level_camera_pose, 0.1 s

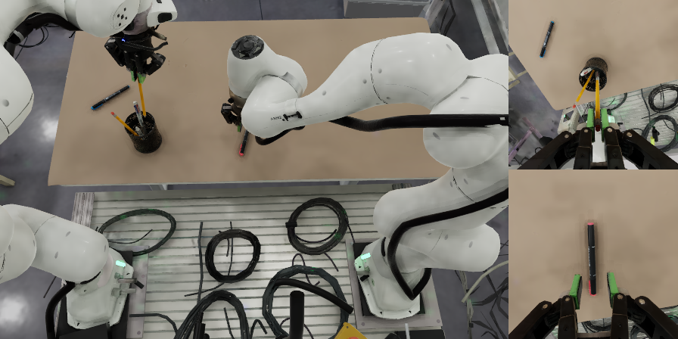R -5 993 582, -1 100 1, 98 1 -18, 32. L -257 765 585, -15 99 -6, 94 12 -31, 6. Camera 1049, 1 91 42, 100 -1 0
R499748396499600501598501482032 L436691396485599494594512469006

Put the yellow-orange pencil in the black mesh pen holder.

R498749396500600500598499479031 L435691395483598495594515469000
